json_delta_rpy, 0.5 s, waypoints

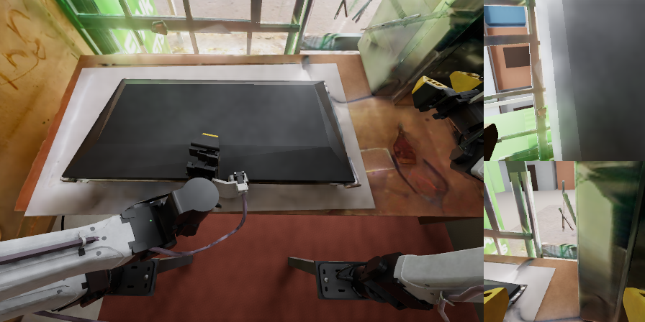R 432 -467 202, 97 23 -2, 23 -97 -4, 81. L 271 55 117, 91 -21 -35, -35 5 -94, 94. Camera 69 -16 564, 39 1 -92, 1 -100 0

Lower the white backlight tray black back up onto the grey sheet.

{"right": {"position": {"x": -27.0, "y": 29.7, "z": 1.1}, "rotation": {"roll": -1.6, "pitch": 1.0, "yaw": 5.3}}, "left": {"position": {"x": -8.9, "y": 7.2, "z": -40.3}, "rotation": {"roll": -1.4, "pitch": 0.0, "yaw": 2.8}, "grip": 0.99}}
